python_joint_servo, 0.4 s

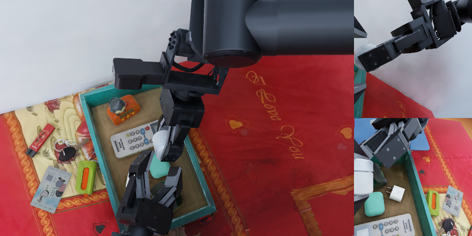R joints -80 -28 94 -94 -63 59 44, 348 -1 140, -41 42 -81, 88 -6 -47, 44. L joints 11 42 -50 -119 -27 9 24, 321 17 141, 83 -55 -5, -42 -57 -70, 65. Camera 145 44 840, 34 -11 -94, -30 -95 0
right.servo_j([-1.395, -0.495, 1.635, -1.640, -1.097, 1.027, 0.775])
right.gripper.move(0.044)
left.servo_j([0.188, 0.737, -0.867, -2.078, -0.476, 0.152, 0.425])
left.gripper.move(0.065)

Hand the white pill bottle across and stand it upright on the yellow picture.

right.gripper.move(0.031)
left.servo_j([0.120, 0.673, -0.869, -2.033, -0.465, 0.167, 0.378])
left.gripper.move(0.064)
